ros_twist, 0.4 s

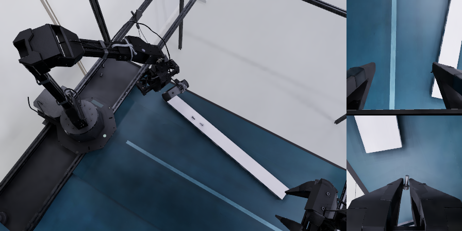R -241 -307 67, 1 -1 -100, 92 -38 2, 5. L -50 197 220, 0 -63 -78, -100 -1 0, 62. Camera 137 -27 950, -33 -19 -93, -50 87 0

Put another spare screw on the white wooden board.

right_twist: {linear: {x: 0.023, y: 0.229, z: -0.040}, angular: {x: 0.00, y: -0.01, z: 0.36}}
right_gripper: {position: 0.000}
left_twist: {linear: {x: 0.000, y: 0.000, z: 0.000}, angular: {x: 0.00, y: 0.00, z: 0.00}}
left_gripper: {position: 0.063}
